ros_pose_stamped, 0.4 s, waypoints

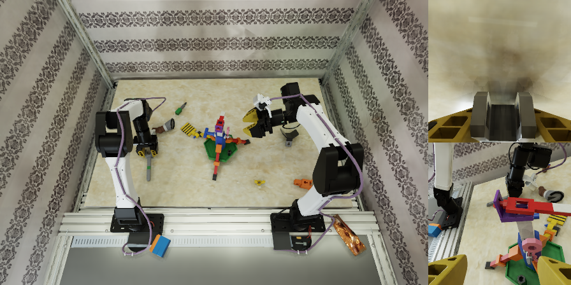R 297 -113 250, -3 94 -34, 95 -8 -31, 57. L 293 303 24, -45 -4 -89, 8 -100 0, 34. Camera -173 -11 966, 49 2 -87, 0 -100 -2
right_pose: {position: {x: 0.2971, y: -0.1129, z: 0.2503}, orientation: {x: -0.658, y: -0.485, z: -0.326, w: 0.475}}
right_gripper: {position: 0.0568}
left_pose: {position: {x: 0.2933, y: 0.3032, z: 0.0242}, orientation: {x: 0.972, y: 0.040, z: -0.231, w: 0.011}}
left_gripper: {position: 0.0339}

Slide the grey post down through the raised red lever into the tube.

right_pose: {position: {x: 0.2970, y: -0.1127, z: 0.2506}, orientation: {x: -0.658, y: -0.488, z: -0.322, w: 0.475}}
right_gripper: {position: 0.0569}
left_pose: {position: {x: 0.2933, y: 0.3032, z: 0.0502}, orientation: {x: 0.972, y: 0.041, z: -0.231, w: 0.009}}
left_gripper: {position: 0.0000}
